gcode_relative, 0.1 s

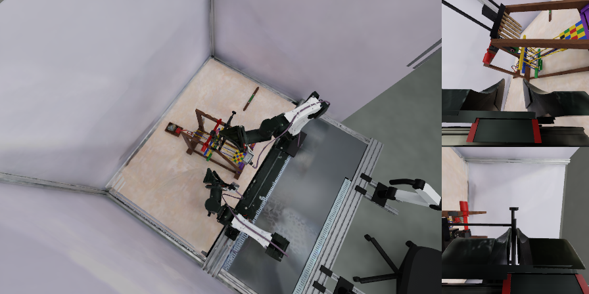R 278 44 466, 71 70 -1, 1 1 100, 11. L 255 169 239, 44 -89 -7, -50 -19 -84, 42. Camera 128 300 1298, 15 -24 -96, -84 -54 1

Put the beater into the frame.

T1 G91 G1 X0.1 Y0.4 Z-4.5 A0.0 B0.0 C0.0 S0.0
T2 G91 G1 X0.0 Y0.0 Z0.0 A0.0 B0.0 C0.0 S42.0
